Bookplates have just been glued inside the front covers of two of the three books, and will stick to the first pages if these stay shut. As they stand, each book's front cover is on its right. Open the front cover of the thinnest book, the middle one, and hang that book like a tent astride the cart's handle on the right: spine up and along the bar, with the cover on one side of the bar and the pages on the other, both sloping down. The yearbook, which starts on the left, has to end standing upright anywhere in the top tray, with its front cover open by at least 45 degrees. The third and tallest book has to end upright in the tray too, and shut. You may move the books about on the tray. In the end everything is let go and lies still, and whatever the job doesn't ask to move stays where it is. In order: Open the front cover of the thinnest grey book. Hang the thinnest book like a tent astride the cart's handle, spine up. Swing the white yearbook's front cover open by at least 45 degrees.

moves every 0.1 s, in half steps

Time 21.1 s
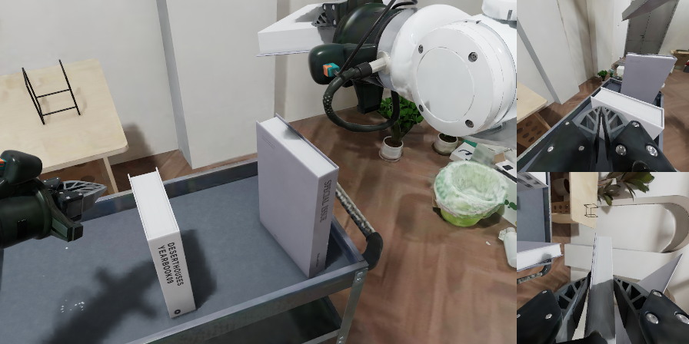C542 R519555374462531587477406524029e609527273 L443606358554540574581500442000e431598236

R584534515516486448490
R585538513514484448490
R583538516514484448490e534504476
R581544516512484449490e529506483
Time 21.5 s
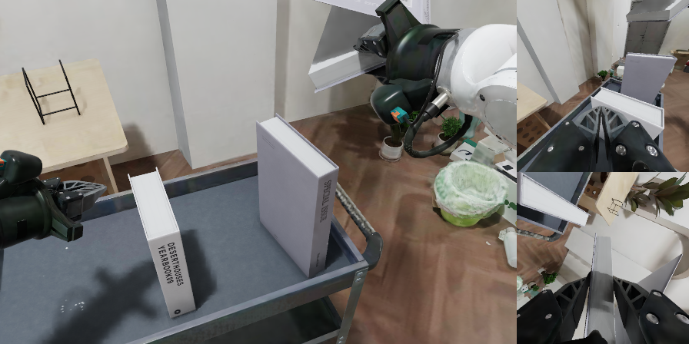C542 R535564377464536586439421508029e614525267 L443606358554540574581500442000e431598236

R576548518506482451490
R574548519505480449490
R572542523505480449490
R569542522501478449490
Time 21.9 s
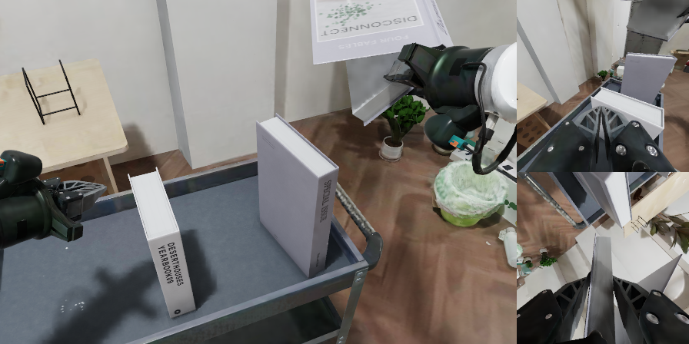C542 R549575379465548581414450492029e616525265 L443606358554540574581500442000e431598236

R566540523499478449490
R566540523499478449490
R560546521497478448490e481498517
R559552520497480448490e478502522
